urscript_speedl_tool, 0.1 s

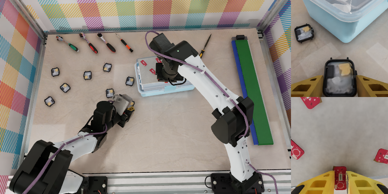R 72 764 376, -5 98 18, 100 6 -2, 13. L -94 853 287, 49 56 66, 80 0 -60, 37. Camera 902, -2 93 36, 100 2 0

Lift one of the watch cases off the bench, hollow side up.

speedl(in_tool([-0.158, 0.111, -0.022, -0.04, -0.46, 1.30]), a=5) # right
rq_move(255) # right
speedl(in_tool([0.081, 0.228, -0.031, -0.50, 0.08, 0.34]), a=5) # left
rq_move(255) # left
